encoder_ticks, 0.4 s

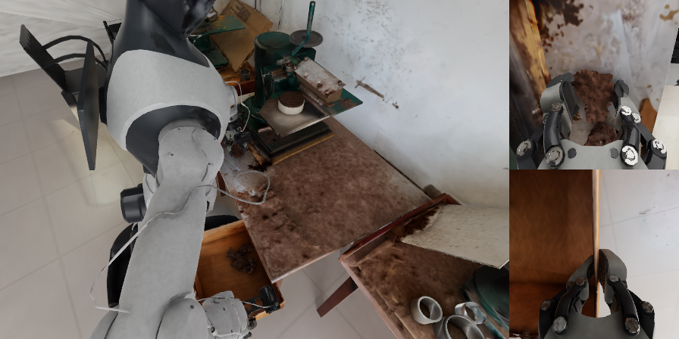R joints -12 19 -60 -111 -20 10 1, 43 -450 -74, 25 6 -97, 8 -100 -4, 5. L joints 67 -18 -25 -128 60 -22 -38, 194 178 22, 6 -41 -91, -100 -9 -3, 48. Camera 22 -578 822, 20 61 -77, 95 -32 0
1913,2266,1369,781,1821,2160,2058,5,2809,1842,1761,590,2734,1803,1614,48

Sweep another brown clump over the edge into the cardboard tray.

1913,2266,1369,781,1821,2160,2058,0,2811,1843,1762,592,2735,1802,1622,32
